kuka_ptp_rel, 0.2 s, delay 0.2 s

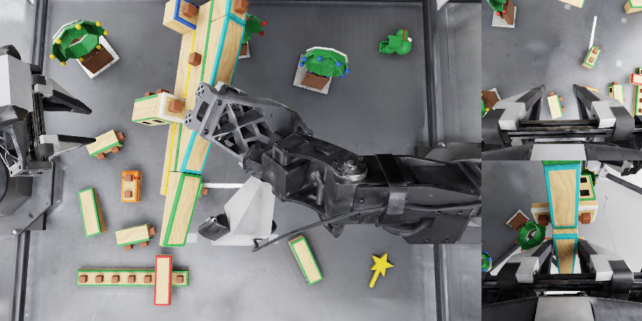R joints 1 1 2 -43 55 -56, 106 21 300, 53 55 -65, 8 72 69, 31. L joints 34 -44 54 -22 48 31, 91 229 191, 8 -61 -79, -97 -22 7, 42. Camera -7 -11 712, 9 -1 -100, 2 -100 1

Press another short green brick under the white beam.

R: GRIP(0.0)
L: PTP_REL {A1 -2.27, A2 1.38, A3 1.52, A4 4.14, A5 0.26, A6 -6.56}
L: GRIP(41.4)
